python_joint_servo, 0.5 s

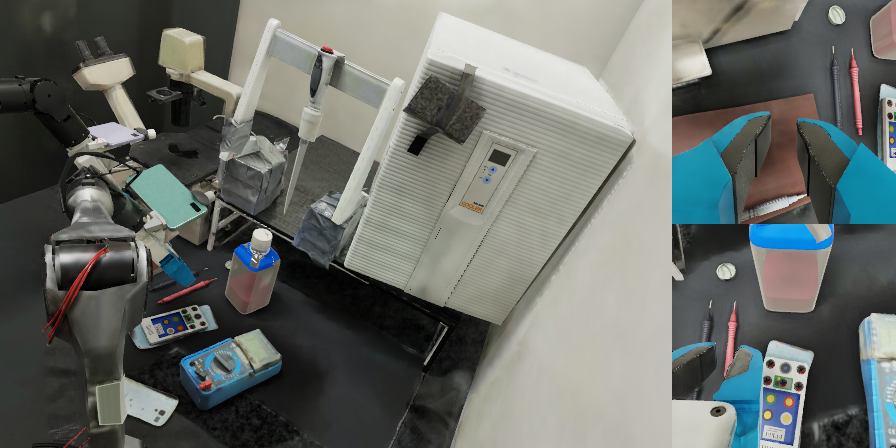R joints 51 100 -77 -46 61 -134, 404 -86 90, 57 -21 -79, -37 -93 -2, 21. L joints -9 104 -94 -21 58 152, 448 85 90, 32 -41 -85, -40 -88 27, 20. Camera -220 -494 806, 81 19 -56, 39 -88 28
right.servo_j([0.891, 1.744, -1.343, -0.795, 1.069, -2.336])
right.gripper.move(0.021)
left.servo_j([-0.151, 1.821, -1.634, -0.371, 1.010, 2.649])
left.gripper.move(0.020)

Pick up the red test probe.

right.servo_j([0.895, 1.731, -1.359, -0.778, 1.086, -2.358])
left.gripper.move(0.021)
